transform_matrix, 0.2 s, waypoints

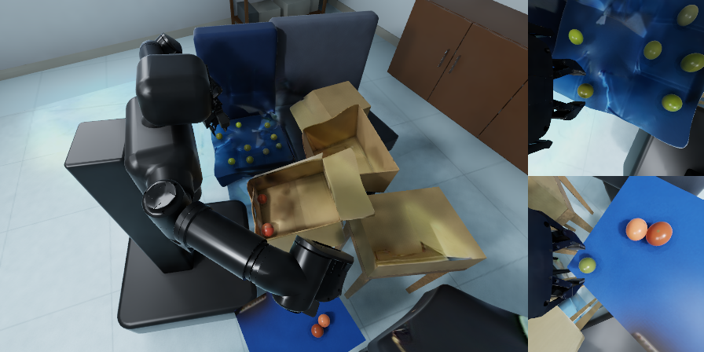R 377 -331 82, 11 14 -98, -78 62 0, 57. L 179 565 49, 2 -1 -100, -97 -24 -1, 55. Camera 110 -566 1126, 17 57 -80, 96 -28 0
right matrix: -0.612 -0.784 0.110 0.377 -0.772 0.621 0.135 -0.331 -0.174 -0.002 -0.985 0.082; gripper: 0.057
left matrix: 0.241 -0.970 0.015 0.179 -0.970 -0.242 -0.010 0.565 0.013 -0.013 -1.000 0.049; gripper: 0.055

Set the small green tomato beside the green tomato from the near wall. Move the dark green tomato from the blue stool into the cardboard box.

right matrix: -0.612 -0.784 0.105 0.376 -0.772 0.621 0.137 -0.328 -0.172 0.003 -0.985 0.059; gripper: 0.058
left matrix: 0.204 -0.979 0.002 0.173 -0.979 -0.204 0.003 0.569 -0.003 -0.003 -1.000 0.027; gripper: 0.057
